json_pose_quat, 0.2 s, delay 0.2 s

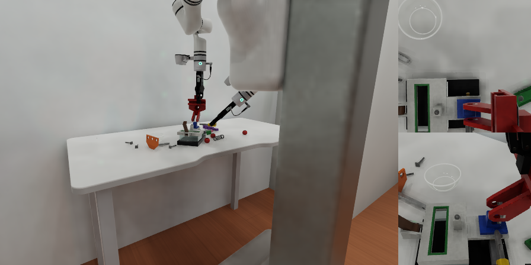R 299 -48 85, 56 44 -70, 62 -79 0, 31. L 370 -20 182, 2 -1 -100, 62 -78 2, 23. Camera -428 576 273, 78 -58 -24, -60 -80 0
{"right": {"position": [0.299, -0.048, 0.085], "rotation": [0.128, -0.872, -0.302, -0.364], "gripper": 0.031}, "left": {"position": [0.370, -0.020, 0.182], "rotation": [0.008, 0.944, 0.330, 0.007], "gripper": 0.023}}

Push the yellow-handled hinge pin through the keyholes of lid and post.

{"right": {"position": [0.298, -0.048, 0.085], "rotation": [0.128, -0.872, -0.301, -0.364], "gripper": 0.018}, "left": {"position": [0.370, -0.020, 0.179], "gripper": 0.010}}
